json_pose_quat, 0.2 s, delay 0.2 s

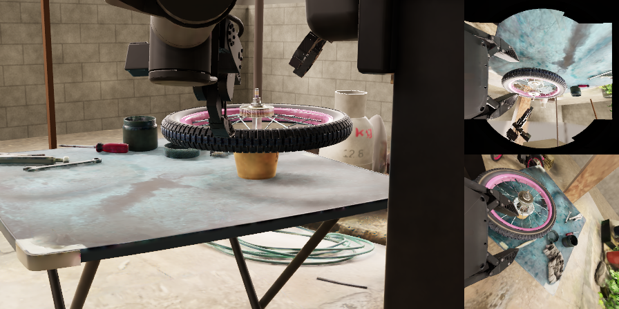R 467 -311 205, 26 53 -81, 64 -72 -26, 88. L 215 63 171, 57 -65 -50, 33 -38 87, 87. Camera -652 706 296, 79 -59 -19, -60 -80 0
{"right": {"position": [0.467, -0.311, 0.205], "rotation": [0.217, -0.902, -0.302, -0.220], "gripper": 0.088}, "left": {"position": [0.215, 0.063, 0.171], "rotation": [0.468, 0.811, 0.303, 0.176], "gripper": 0.087}}

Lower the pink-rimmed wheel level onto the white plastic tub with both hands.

{"done": true}
